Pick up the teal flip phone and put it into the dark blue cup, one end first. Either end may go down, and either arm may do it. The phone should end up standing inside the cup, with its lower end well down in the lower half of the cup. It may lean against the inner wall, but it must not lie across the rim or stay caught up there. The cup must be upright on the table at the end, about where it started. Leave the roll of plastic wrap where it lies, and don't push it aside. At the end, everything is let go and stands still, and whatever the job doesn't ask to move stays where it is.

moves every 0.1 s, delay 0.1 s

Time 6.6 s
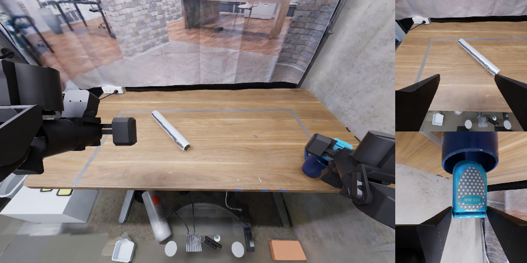C547 R615599318557538573421500561049 L442574317500565576600499501086

R500528500
R500524500
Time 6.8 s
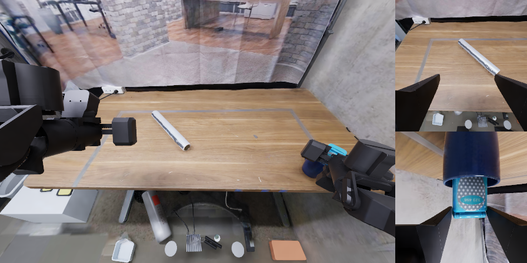C547 R615605318557538573421500561049 L442574317500565576600499501086

R500517500
R500511500
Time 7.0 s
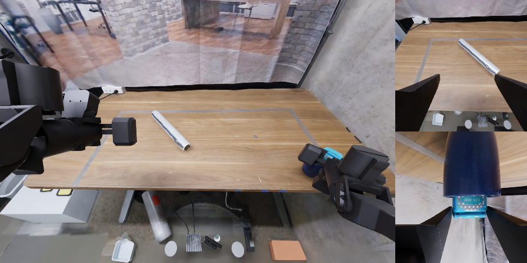C547 R615608318557538573421500561049 L442574317500565576600499501086

R500504501
hold
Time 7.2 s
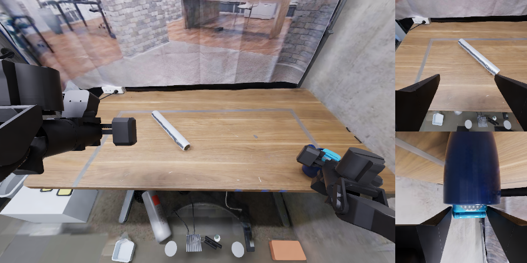C547 R615610318557538573421500561049 L442574317500565576600499501086

hold
hold
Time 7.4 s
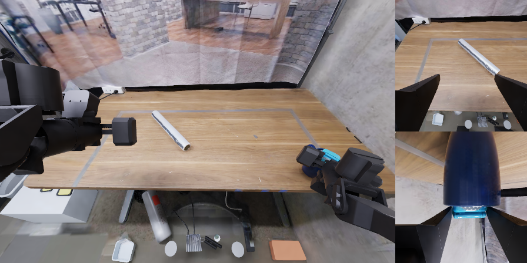C547 R615610318557538573421500561049 L442574317500565576600499501086

R500500500500500500518
R500499500500500501518
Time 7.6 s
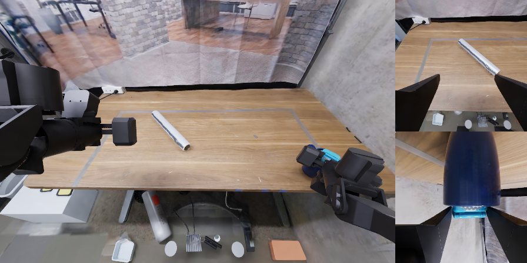C547 R615610318557538573421500561051 L442574317500565576600499501086

R500496500500500500533
R500494500500500500517
